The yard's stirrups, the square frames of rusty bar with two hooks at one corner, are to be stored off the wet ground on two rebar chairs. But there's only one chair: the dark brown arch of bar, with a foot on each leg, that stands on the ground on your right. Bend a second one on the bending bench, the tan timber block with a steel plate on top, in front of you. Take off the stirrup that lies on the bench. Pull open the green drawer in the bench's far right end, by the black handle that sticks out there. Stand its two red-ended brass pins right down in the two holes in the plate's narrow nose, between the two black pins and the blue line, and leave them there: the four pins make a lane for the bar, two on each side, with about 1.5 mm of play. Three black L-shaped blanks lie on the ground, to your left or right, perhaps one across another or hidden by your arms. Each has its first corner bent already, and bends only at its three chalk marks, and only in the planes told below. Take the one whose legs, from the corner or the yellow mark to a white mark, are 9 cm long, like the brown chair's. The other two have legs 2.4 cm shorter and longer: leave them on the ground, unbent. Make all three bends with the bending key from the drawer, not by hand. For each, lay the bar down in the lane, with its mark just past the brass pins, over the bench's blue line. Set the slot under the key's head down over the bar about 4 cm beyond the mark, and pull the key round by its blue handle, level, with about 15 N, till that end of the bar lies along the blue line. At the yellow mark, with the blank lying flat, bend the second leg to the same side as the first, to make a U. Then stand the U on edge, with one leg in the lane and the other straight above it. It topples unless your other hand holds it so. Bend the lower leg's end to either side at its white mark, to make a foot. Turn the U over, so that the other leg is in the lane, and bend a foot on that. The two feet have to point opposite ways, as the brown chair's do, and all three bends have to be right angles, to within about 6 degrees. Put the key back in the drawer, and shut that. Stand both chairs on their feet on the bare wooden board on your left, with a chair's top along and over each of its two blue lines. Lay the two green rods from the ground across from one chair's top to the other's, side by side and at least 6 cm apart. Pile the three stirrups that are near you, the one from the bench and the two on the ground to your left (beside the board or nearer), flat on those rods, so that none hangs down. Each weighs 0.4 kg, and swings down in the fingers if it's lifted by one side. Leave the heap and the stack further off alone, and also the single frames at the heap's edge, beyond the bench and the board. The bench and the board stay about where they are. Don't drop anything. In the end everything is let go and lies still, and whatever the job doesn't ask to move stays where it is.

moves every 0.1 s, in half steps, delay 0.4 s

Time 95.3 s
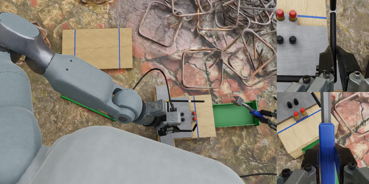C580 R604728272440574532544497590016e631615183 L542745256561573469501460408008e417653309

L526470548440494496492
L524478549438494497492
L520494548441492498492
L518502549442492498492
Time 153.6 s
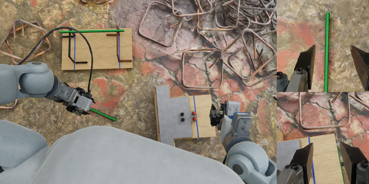C580 R572729279504581558600497497034e627633177 L456754277535592484461498408038e365624265

L450616520
L464598514
L489572504
L501554496
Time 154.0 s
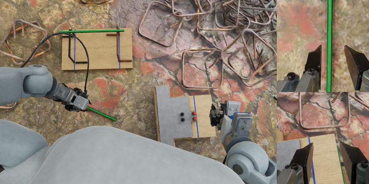C580 R572729279504581558600497497034e627633177 L448777281536592484460499408029e368637266

L504532494
L503518495
L497510499
L499506498
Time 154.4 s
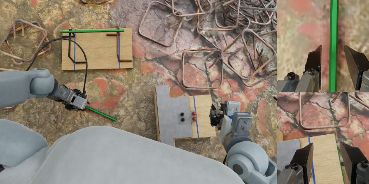C580 R572729279504581558600497497034e627633177 L445792282535592484461499408029e372648267

L499504498500500500471
L499504498501500502471
L497502499501500502481
L497502499500500500489
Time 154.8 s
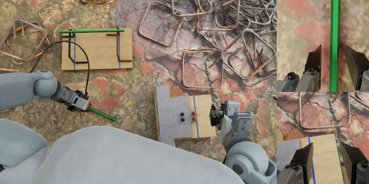C580 R572729279504581558600497497034e627633177 L445794282535592484461498408029e374651267

L497502499500500500489
L497502499500500500489
hold
hold
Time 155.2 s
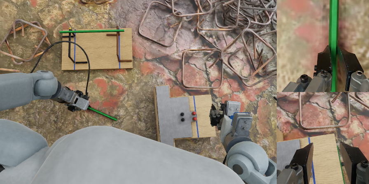C580 R572729279504581558600497497034e627633177 L446795282535592484461499408011e374651267

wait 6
L497484499
L497466499
L503426501
L510398505
L517390539501494497490
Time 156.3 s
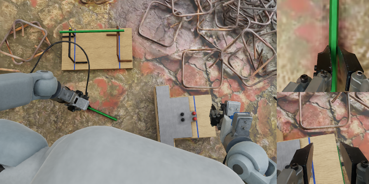C580 R572729279504581558600497497034e627633177 L445794282535592484461499408011e373650267

L523396566501488497490
L525400591501484497490
L522404602501482497490
L522416613503480497490
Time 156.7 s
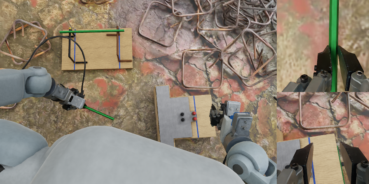C580 R572729279504581558600497497034e627633177 L444781283534593484463497407011e369640267

L518426616504480499490
L518452620502478499490
L520470628502476499490
L520496632502474499490
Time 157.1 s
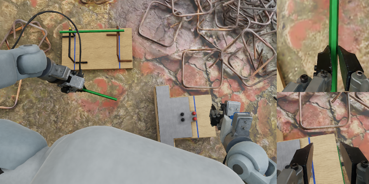C580 R572729279504581558600497497034e627633177 L447762300536593488474497403011e367632268

L516514640504474499490
L511532612501478497490
L505542587502484499490
L498542545500492500490
